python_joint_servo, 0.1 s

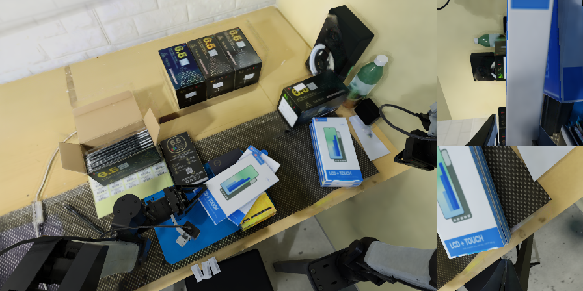R joints -52 81 71 -73 -14 -13, 191 -480 157, 26 4 -96, -59 -78 -20, 0. L joints -27 116 31 76 52 97, 288 3 84, 18 -98 -9, -2 9 -100, 22. Camera 107 16 701, 42 -14 -90, -32 -95 0
right.servo_j([-0.911, 1.406, 1.244, -1.276, -0.242, -0.234])
right.gripper.move(0.000)
left.servo_j([-0.476, 2.017, 0.541, 1.325, 0.910, 1.691])
left.gripper.move(0.022)

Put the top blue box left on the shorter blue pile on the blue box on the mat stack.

left.servo_j([-0.471, 2.021, 0.536, 1.327, 0.908, 1.680])
left.gripper.move(0.040)
